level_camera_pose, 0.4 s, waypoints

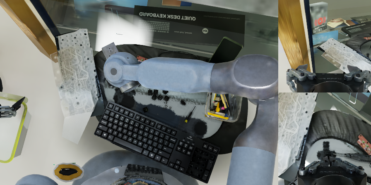R -67 1185 292, -7 99 13, 89 0 46, 5. L -406 1077 240, 42 59 68, 85 -1 -52, 103. Camera 1233, 0 98 21, 100 0 0
R483796323493599513589500546005 L399769310542559568585499448103

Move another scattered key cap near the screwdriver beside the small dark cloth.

R520797313492599513585500552001
